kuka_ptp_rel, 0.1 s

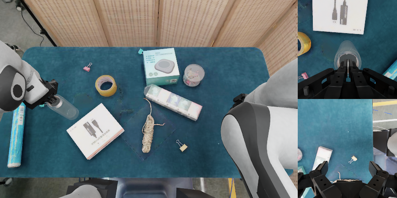R joints -1 -41 1 -155 0 112 46, 321 -250 302, -3 -2 -100, -100 1 3, 85. L joints -2 -18 25 -151 11 134 97, 376 410 204, -1 1 -100, -80 60 1, 3. Camera 173 1 840, 36 4 -93, 11 -99 0

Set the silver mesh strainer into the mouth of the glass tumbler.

L: PTP_REL {A1 0.02, A2 -0.02, A3 -0.04, A4 -0.05, A5 0.01, A6 0.02, A7 -0.03}
L: GRIP(0.2)
